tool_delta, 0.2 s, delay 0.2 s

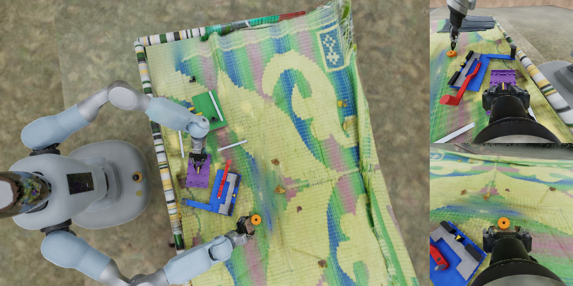R 192 1378 -296, 56 81 18, 33 -2 -94, 73. L -91 1373 -16, -6 74 -67, -100 0 9, 17. Camera 1429, 0 100 9, 100 0 0

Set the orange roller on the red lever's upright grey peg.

R499500501500500500501 L505501495500501500501
